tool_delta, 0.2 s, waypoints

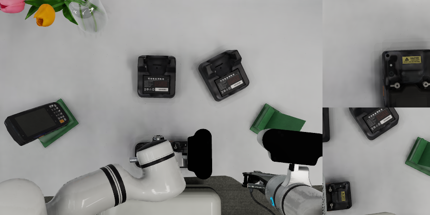R 202 688 -72, 1 100 8, 100 0 -8, 0. L -3 845 -35, 0 100 1, 1 1 -100, 60. Camera 878, 0 99 10, 100 0 0

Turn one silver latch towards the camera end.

R500500500500500500500 L500500495500500500501
